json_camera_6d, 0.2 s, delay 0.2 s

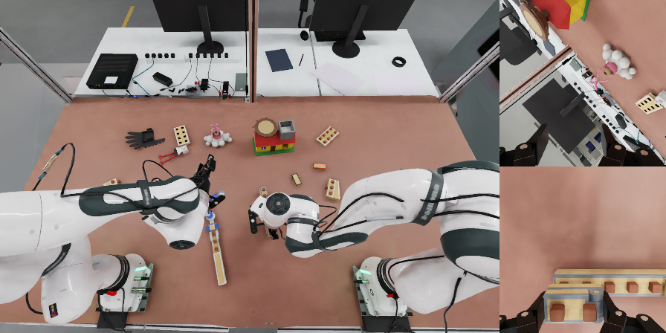R 92 262 952, 1 44 90, -15 -89 44, 64. L -171 -20 850, 4 -67 74, -65 54 53, 62. Camera 1046, -1 -44 -90
{"right": {"position": [0.092, 0.262, 0.952], "rotation": [-0.989, 0.137, -0.054, -0.147, -0.886, 0.440], "gripper": 0.064}, "left": {"position": [-0.171, -0.020, 0.850], "rotation": [0.755, 0.508, 0.415, -0.654, 0.540, 0.529], "gripper": 0.062}}

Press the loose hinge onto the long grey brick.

{"right": {"position": [0.091, 0.263, 0.955], "rotation": [-0.989, 0.139, -0.055, -0.149, -0.885, 0.441], "gripper": 0.024}, "left": {"position": [-0.171, -0.020, 0.850], "rotation": [0.756, 0.506, 0.416, -0.654, 0.541, 0.529], "gripper": 0.063}}
